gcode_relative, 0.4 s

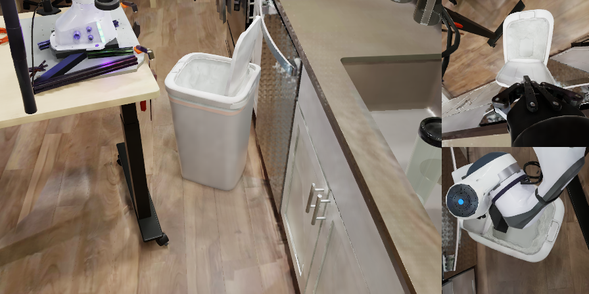R 531 30 -20, -12 -15 -98, 64 75 -19, 0. Camera -95 -1471 701, 26 70 -66, 94 -35 1

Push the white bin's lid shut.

G91 G1 X26.7 Y-90.9 Z-7.6 A0.7 B-3.2 C-0.2 S0.0
